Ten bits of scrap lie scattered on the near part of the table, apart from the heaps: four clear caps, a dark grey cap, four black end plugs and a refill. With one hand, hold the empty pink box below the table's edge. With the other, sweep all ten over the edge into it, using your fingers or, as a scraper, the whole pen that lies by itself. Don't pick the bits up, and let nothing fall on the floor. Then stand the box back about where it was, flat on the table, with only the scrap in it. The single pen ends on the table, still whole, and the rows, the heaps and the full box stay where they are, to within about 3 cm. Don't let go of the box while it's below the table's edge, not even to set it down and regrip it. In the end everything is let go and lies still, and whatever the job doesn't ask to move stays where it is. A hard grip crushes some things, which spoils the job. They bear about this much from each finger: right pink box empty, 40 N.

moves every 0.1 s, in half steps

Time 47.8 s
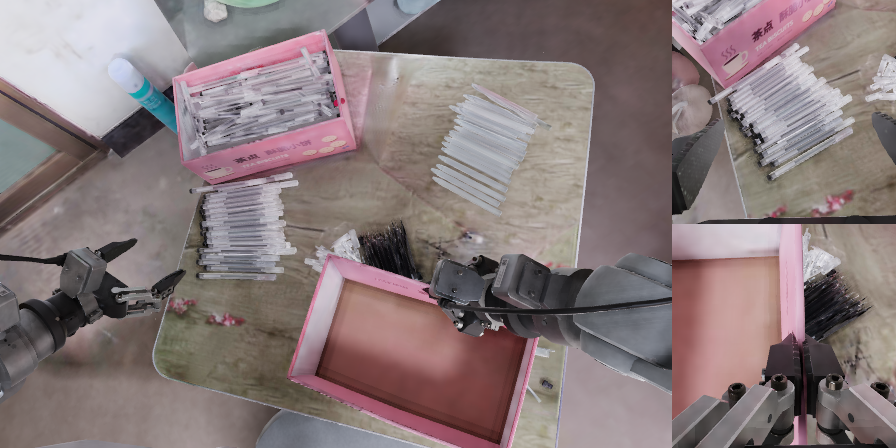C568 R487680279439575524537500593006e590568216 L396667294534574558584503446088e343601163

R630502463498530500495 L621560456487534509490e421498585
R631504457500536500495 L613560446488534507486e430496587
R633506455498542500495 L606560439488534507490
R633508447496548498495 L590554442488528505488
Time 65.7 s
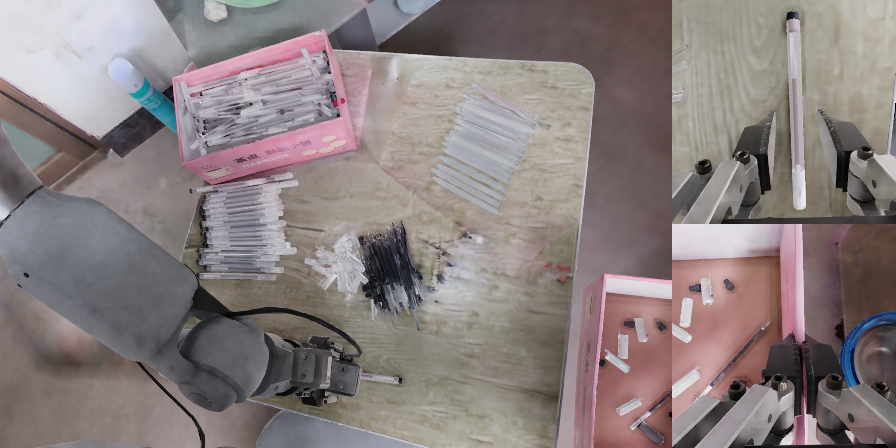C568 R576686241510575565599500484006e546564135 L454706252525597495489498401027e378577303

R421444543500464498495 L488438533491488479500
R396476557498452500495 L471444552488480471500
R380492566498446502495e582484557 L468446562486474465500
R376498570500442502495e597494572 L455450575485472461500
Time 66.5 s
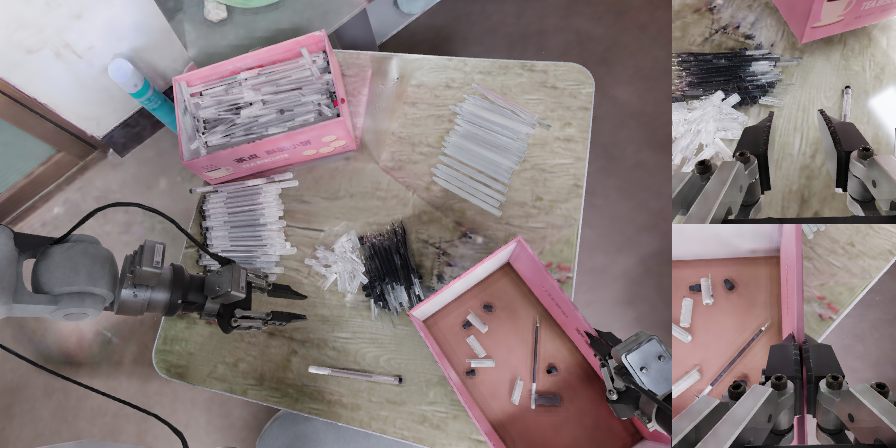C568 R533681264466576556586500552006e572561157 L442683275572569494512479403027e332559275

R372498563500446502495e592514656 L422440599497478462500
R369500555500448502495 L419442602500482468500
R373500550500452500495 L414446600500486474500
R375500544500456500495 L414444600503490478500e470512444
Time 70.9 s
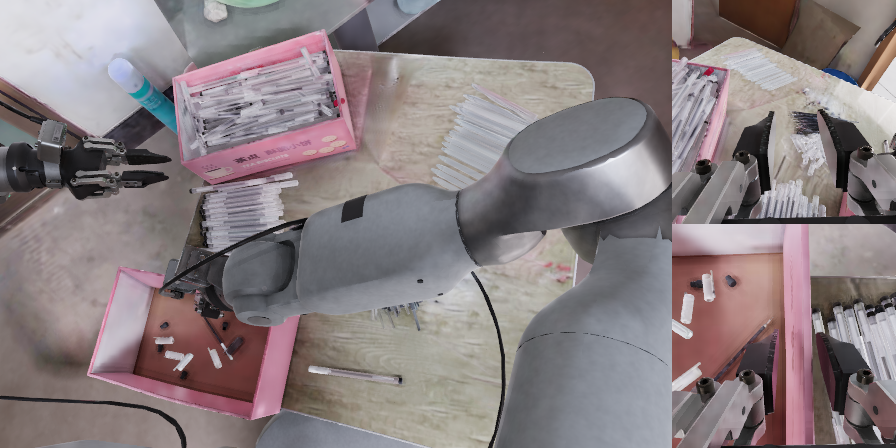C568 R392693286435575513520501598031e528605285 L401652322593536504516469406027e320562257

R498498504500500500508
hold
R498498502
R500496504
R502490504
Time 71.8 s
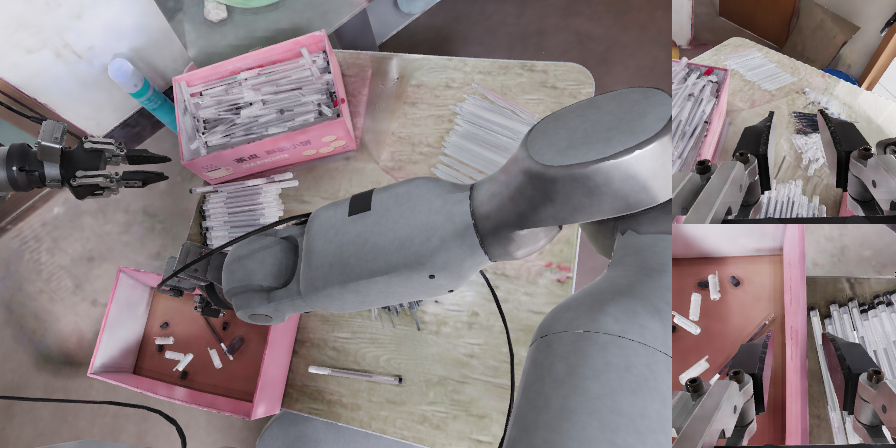C568 R395689285436576512520502598034e531602285 L401652322593536504516469406027e320562257

R532426498
R552428499e556436502
R568432500e568426496
R592444502
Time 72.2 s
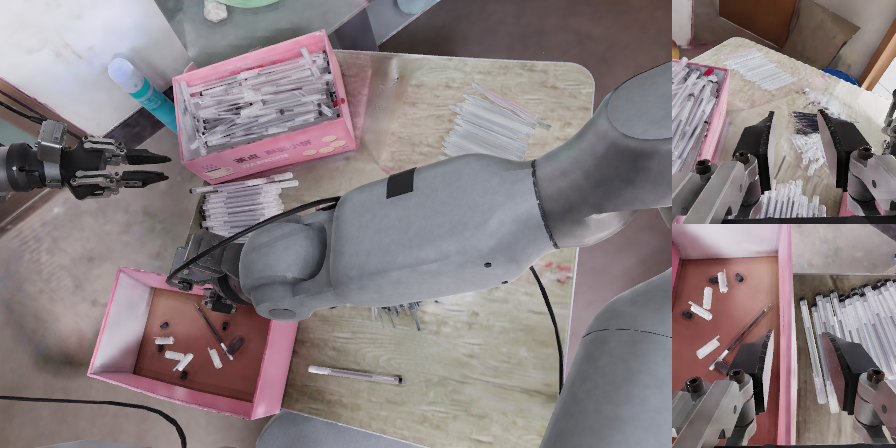C568 R408675285436575512521502598034e544590284 L401652322593536504516469406027e320562257

R602450497
R594460498
R580464499
R554474498
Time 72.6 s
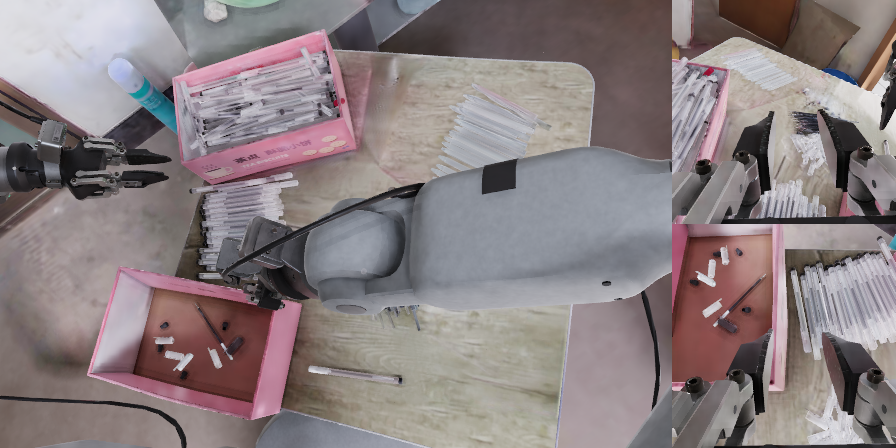C568 R426669285436576512521502598034e560580275 L401652322593536504516469406027e320562257

R534480500
R514488497e508476497
R504492500e500482504
R500496502
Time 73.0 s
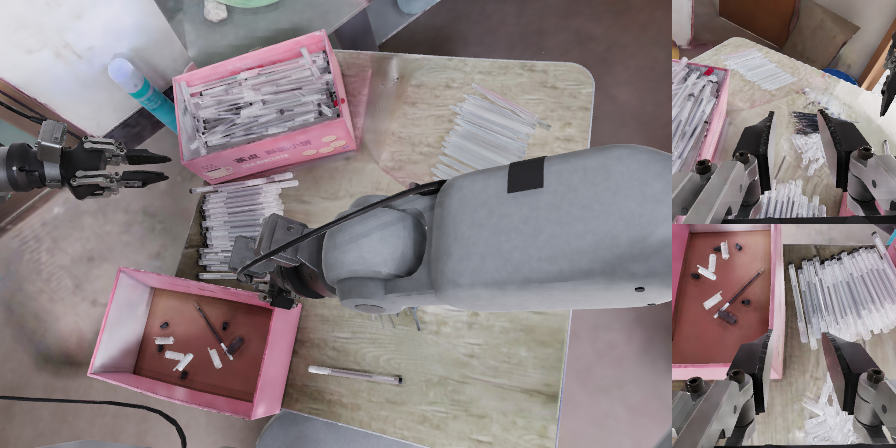C568 R429668285435575512520502598034e563576273 L401652322593536504516469406027e320562257

R498494502
R498494502
R498496500
R498496500
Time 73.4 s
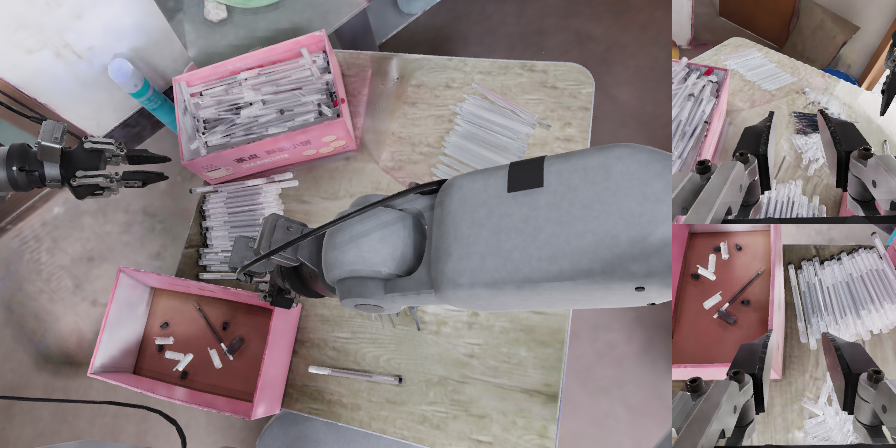C568 R429667285436575512520501598034e563576273 L401652322593536504516469406027e320562257

R498496500
R498496500
R498496500
R498496502
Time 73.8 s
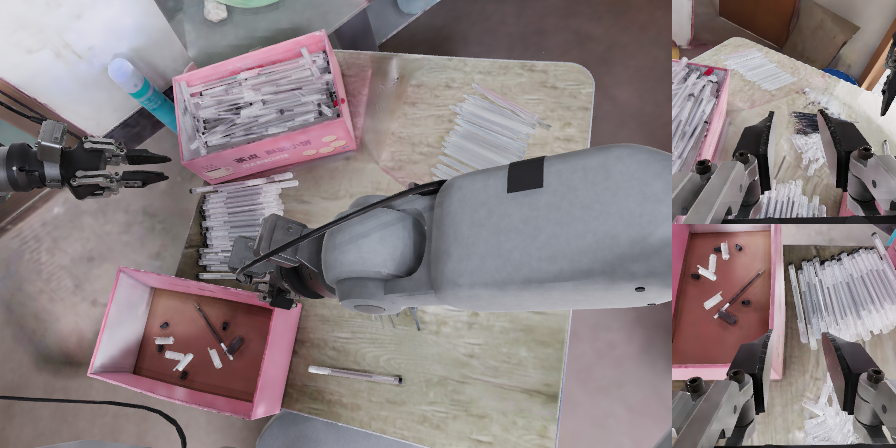C568 R429667285435575512520501598034e563576273 L401652322593536504516469406027e320562257

R498496502
hold
hold
hold
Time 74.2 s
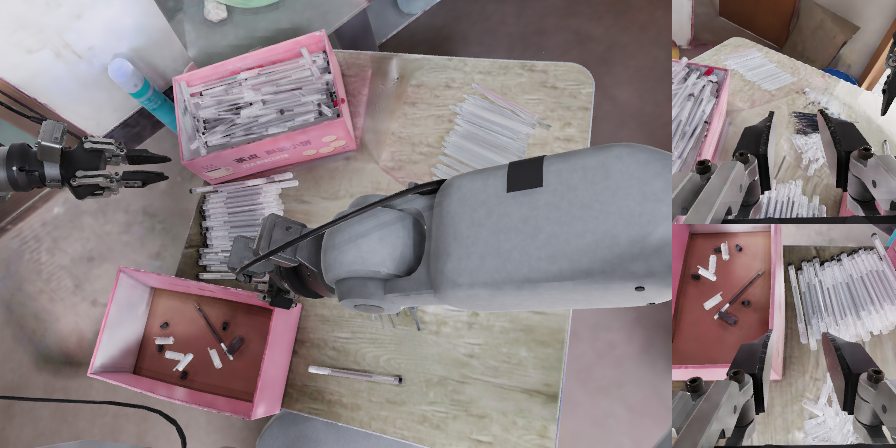C568 R429667285435575512520501598034e563576273 L401652322593536504516469406027e320562257

done
